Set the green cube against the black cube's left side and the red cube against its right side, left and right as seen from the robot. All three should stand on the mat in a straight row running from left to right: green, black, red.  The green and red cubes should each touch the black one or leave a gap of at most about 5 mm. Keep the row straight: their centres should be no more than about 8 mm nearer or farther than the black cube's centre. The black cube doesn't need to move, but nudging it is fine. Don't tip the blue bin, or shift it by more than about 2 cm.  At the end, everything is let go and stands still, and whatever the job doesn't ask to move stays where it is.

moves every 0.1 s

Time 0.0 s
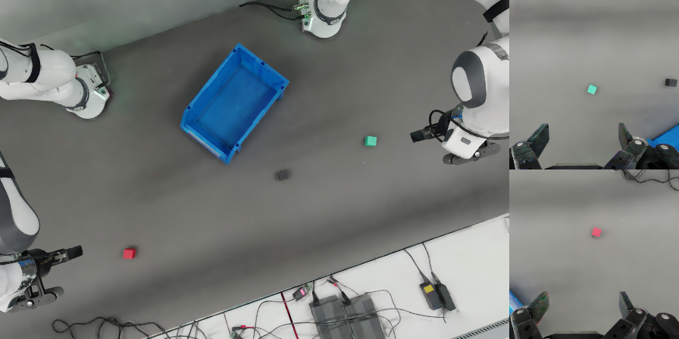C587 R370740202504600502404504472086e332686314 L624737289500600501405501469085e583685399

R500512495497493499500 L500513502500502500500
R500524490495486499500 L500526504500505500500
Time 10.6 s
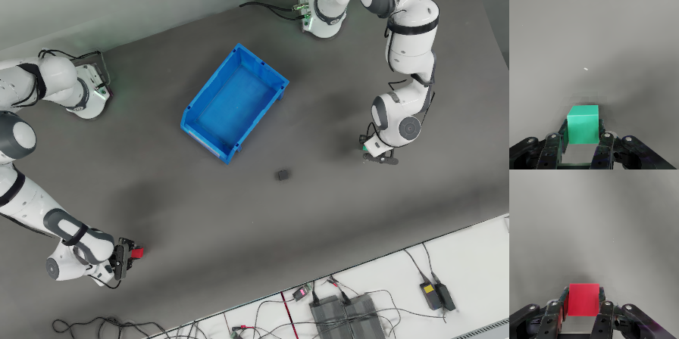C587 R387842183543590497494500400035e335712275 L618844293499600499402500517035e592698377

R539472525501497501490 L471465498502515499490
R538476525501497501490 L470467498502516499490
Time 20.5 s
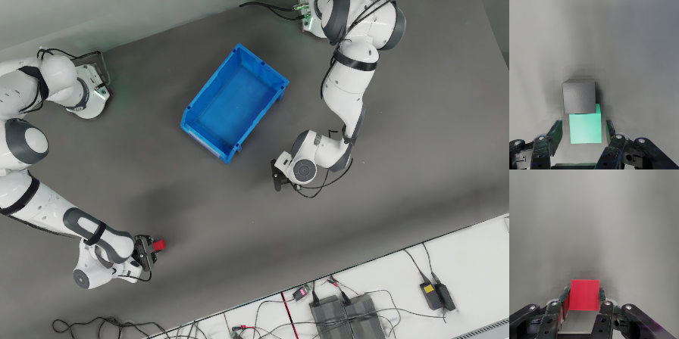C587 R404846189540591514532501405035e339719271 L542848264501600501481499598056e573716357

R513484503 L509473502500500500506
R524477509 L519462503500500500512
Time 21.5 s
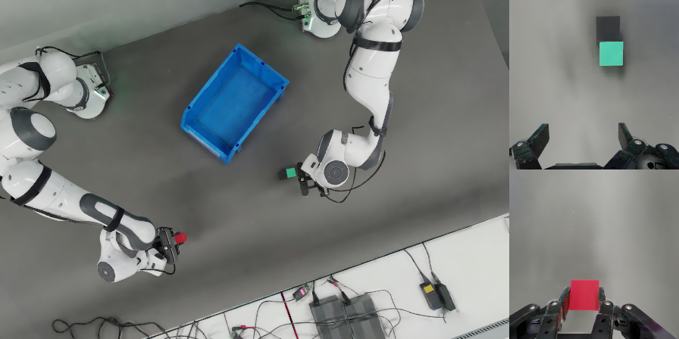C587 R430835199541590515532501405035e348715276 L566831259504600498480503598085e580708364

R528488523499505502490 L535487515503502504500
R521489520499504502490 L527488515503501504500
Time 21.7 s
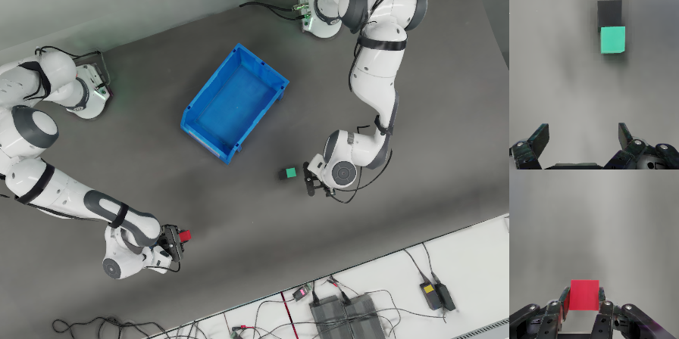C587 R435834201541590514531501405035e349714277 L572831259504600498481502598085e582708364

R524489521499504502490 L527488514503501503500
R525489522499504501490 L526488513503501503500
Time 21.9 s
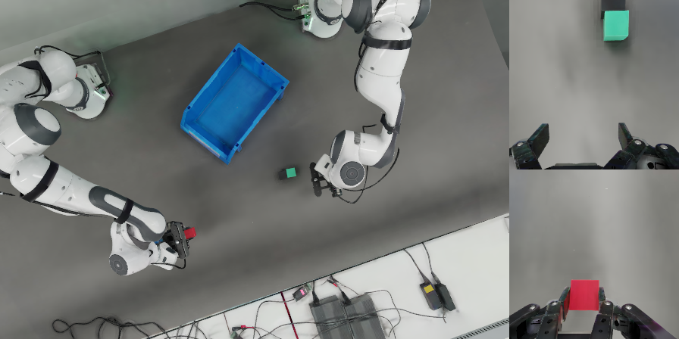C587 R440833204541590514531501405035e351714278 L577831259504600499481502598085e584707365

R530489523499504501490 L528488512503501503500
R521491519499504502490 L521489512503501503500
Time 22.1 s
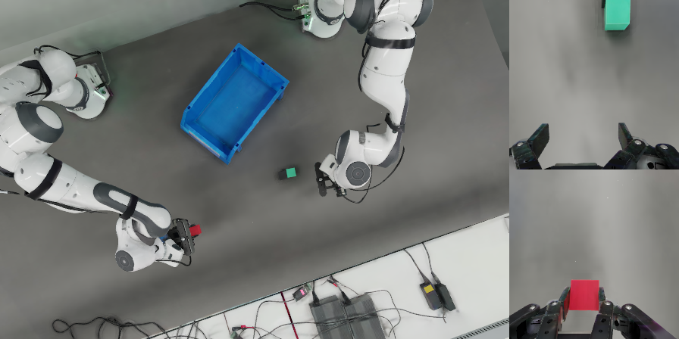C587 R445832207541590514530501405035e353714279 L581831259504600499481502598085e586707365

R523491519499504502490 L511489512502501503500
R525491519499504502490 L501489511502501504500
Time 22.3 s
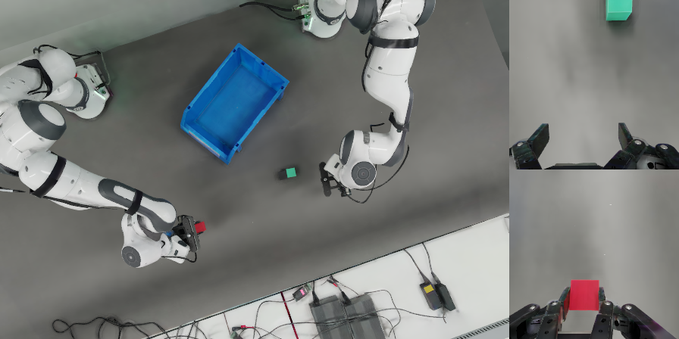C587 R449832210541590514530501405035e355714280 L584831259504600499481502598085e587707365

R530491521499504501490 L495489511502501504500
R523492516499503501490 L494489511502501503500
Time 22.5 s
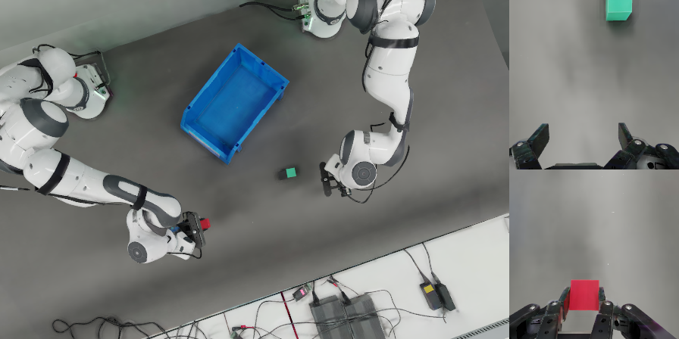C587 R454832213541590514529501404035e357714281 L584831259504600499481502598085e587707365

R526492516499504501490 L495490511502501503500
R529493515499504501490 L495490511502501503500
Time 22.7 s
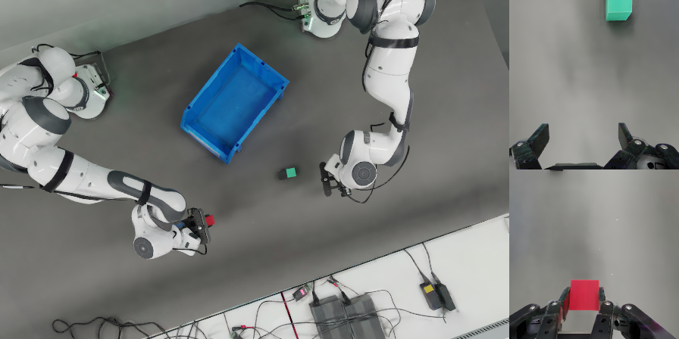C587 R458831217540590514529501404035e359714282 L584830259504600499481502598085e587707365

R534493517499504501490 L495490511502501503500
R527494512499504500490 L495490511502501503500
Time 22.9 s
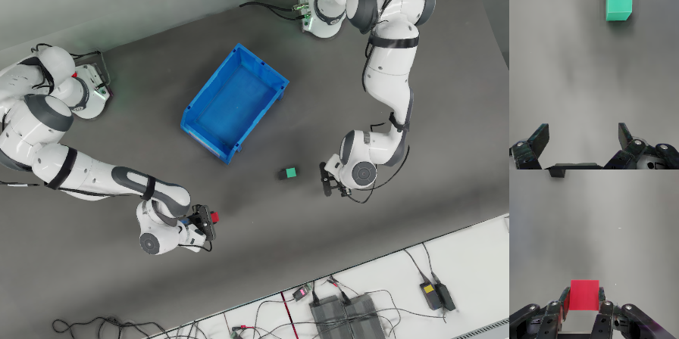C587 R463830220540591513528501404035e361714283 L584830260503600499481502598085e587707365

R530496512499504500490 L495490511502501503500
R532499512499504500490 L496491511502501503500
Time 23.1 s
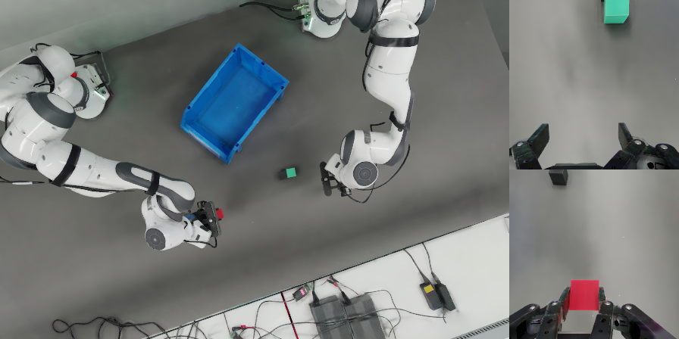C587 R467829223540591513528501404035e363714284 L583829260502600500481501598085e587707366

R537500514499504500490 L497493509
R530501509499504500490 L498497507
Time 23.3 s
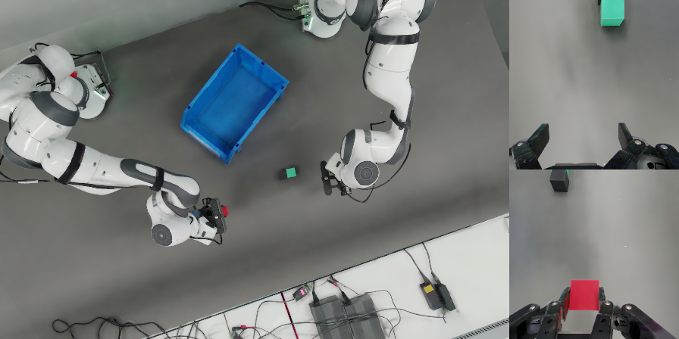C587 R472829226540591513527501404035e365715285 L583828261502600500481500598085e586706366

R532501510499504500490 L499500506
R533501511499504500490 L499501505
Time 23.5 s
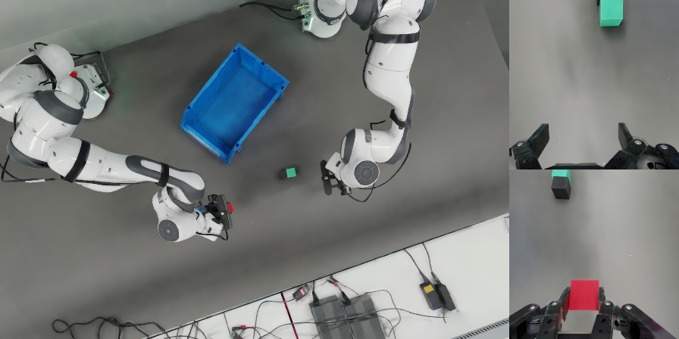C587 R477830229541590513527502404035e367716286 L583828261502600500481500598085e586706367

R538501513498504501490 L499501504
R529501508498504501490 L499501504
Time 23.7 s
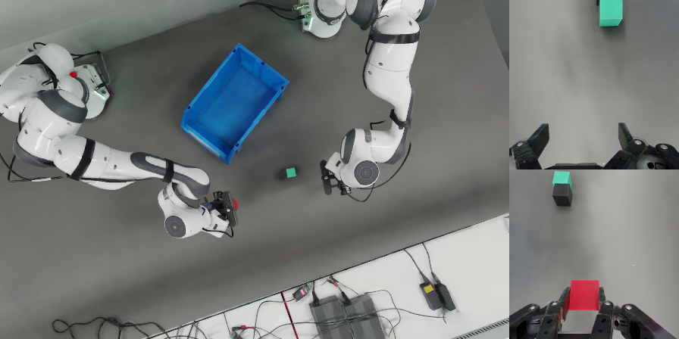C587 R482830232540591513527502404035e370718287 L583828261502600501481500598085e586706367

R531501510498504500490 L499501504
R533501511499504500490 L499501504
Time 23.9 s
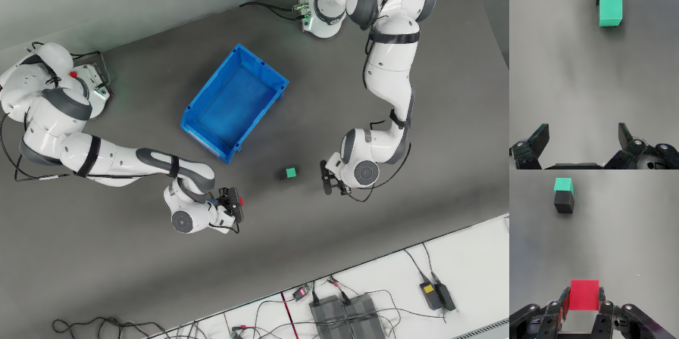C587 R487830235540591512526501404035e372719288 L583828261502600501481500598085e586706367

R537501513499505500490 L499500503
R529501508499504500490 L500500503
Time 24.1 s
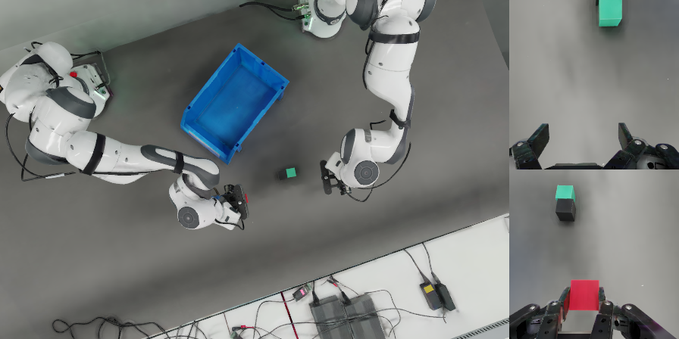C587 R492830238541591512525502403035e375720289 L583828262501600501481500598085e586706367

R531502510498504500490 L500500503
R533503511498504500490 L500500503
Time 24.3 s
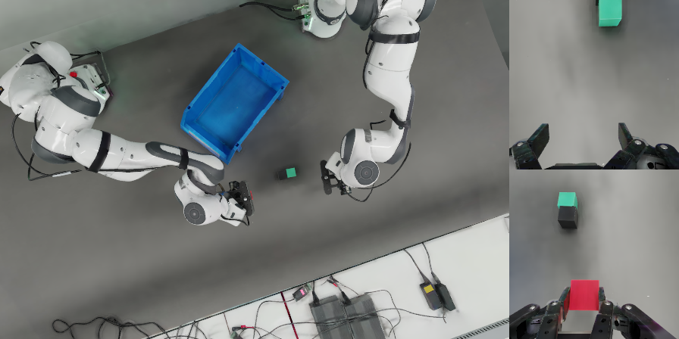C587 R496831241541591512525502403035e377722290 L583828262501600501481500598085e586706367

R538503515498505500490 L500500503
R530502510498504500490 L500500502
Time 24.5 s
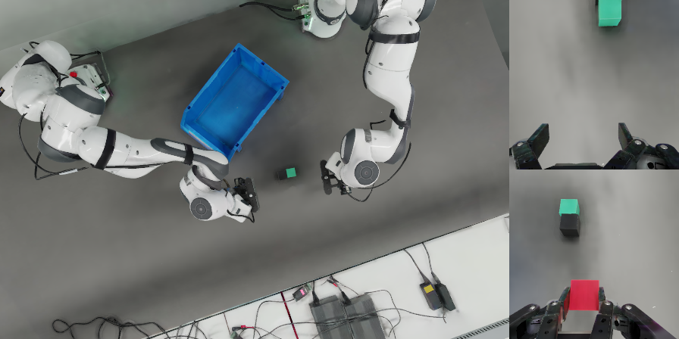C587 R501831244540591512524502403035e380724291 L583828262501600501481499598085e586705367

R531503512498504500490 L500500502
R530503512498504500490
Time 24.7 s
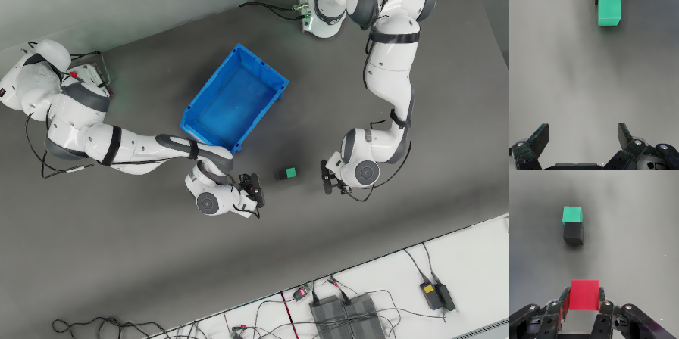C587 R505832248540591511524501403035e383726293 L583828262501600501481499598085e586705367

R530502512499504500490
R529502511499504500490 L499500501
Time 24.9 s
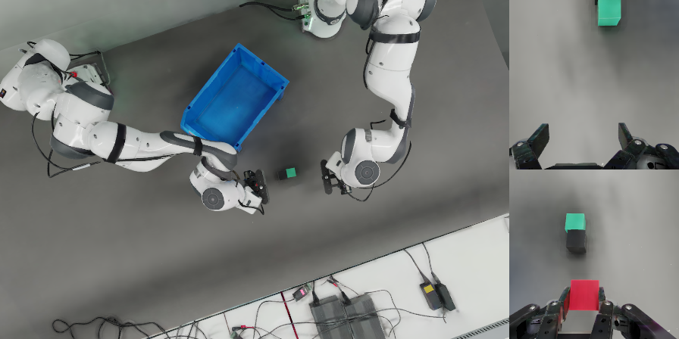C587 R509833251541591511523501403035e385728294 L583828262501600501481499598085e587705367

R521501505499504500490 L499500501
R516501503499503500490
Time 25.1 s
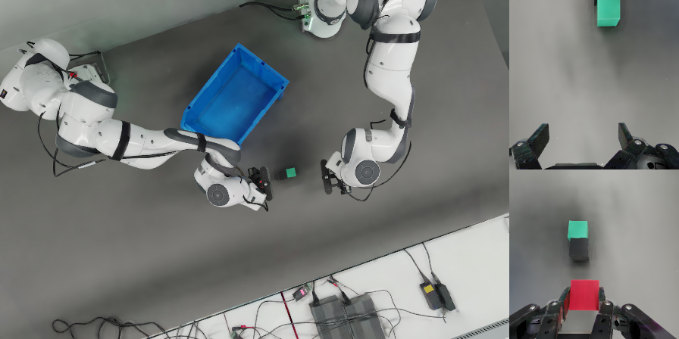C587 R512833253541591511523501403035e387730295 L583828262501600501481499598085e587705367

R513501502499503500490
R511500502499503500490
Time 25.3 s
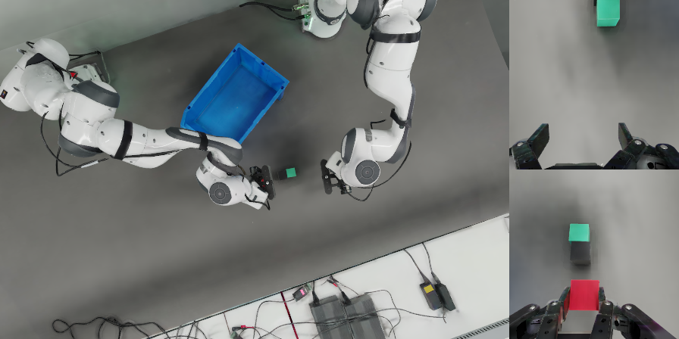C587 R514834254541591511523501403035e388731295 L583828262501600501481499598085e587705367

R511500503499503500490
R510499503499503501490
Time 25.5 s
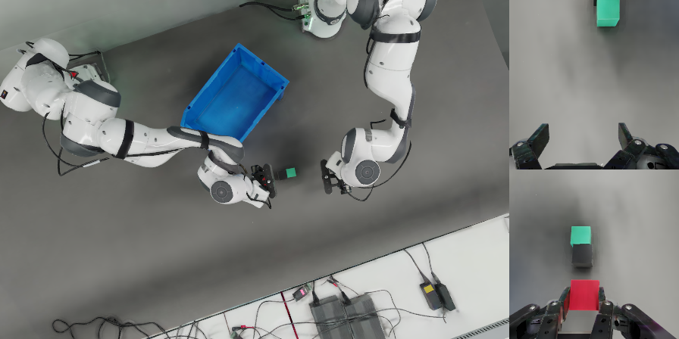C587 R515834255541591511522502403035e388731296 L583828262501600501481499598085e587705367

R510499502498503501490
R509499502498503500490
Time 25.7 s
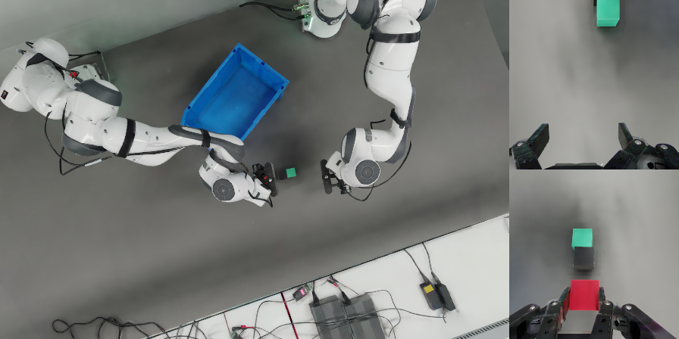C587 R516834256541591510522501403035e389732297 L583828262501600501481499598085e587705367

R509500502499503500490
R507499500
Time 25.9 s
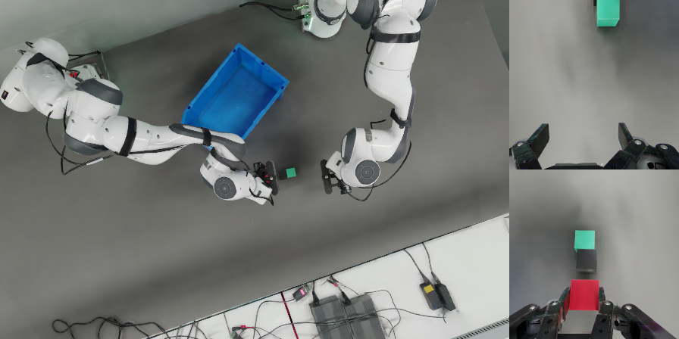C587 R517834258541591511522501403035e389732297 L583828262501600501481499598085e587705367

R506499497499503500490
R504498495499503500490
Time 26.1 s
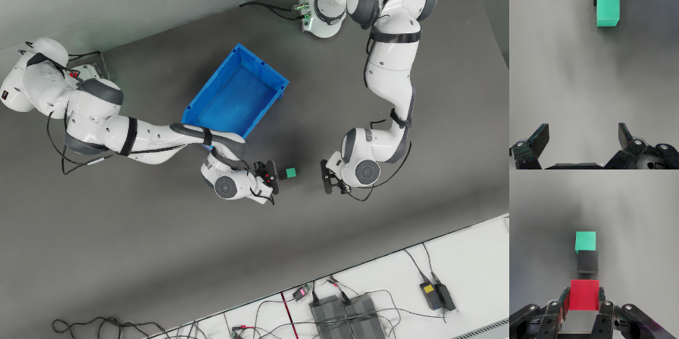C587 R517835258541591511522501403035e390733297 L583828262501600501481499598085e587705367

R504498495499503500490
R503498495499503500490
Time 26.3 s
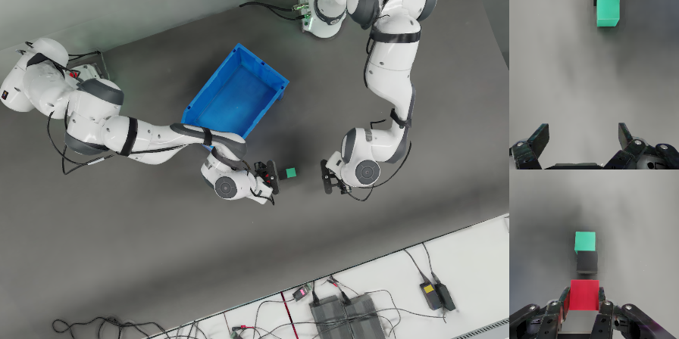C587 R518835258541591511522501402035e390733297 L583828262501600501481499598085e587705367

R503497495
R503497496
R503497496
R502497496
R502498496
R502498496
R502498496
R502497496
R502497496
